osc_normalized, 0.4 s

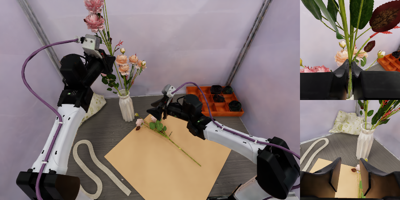R 377 30 301, 49 87 0, 87 -49 0, 40. L 489 181 511, 88 -45 17, -45 -89 -3, 4. Camera -73 48 831, 69 -2 -73, -6 -100 -3

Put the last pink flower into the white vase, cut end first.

[-0.003, -0.001, 0.005, 0.001, -0.010, 0.003, 0.08, 0.002, 0.002, -0.005, 0.000, 0.002, 0.002, 1.00]
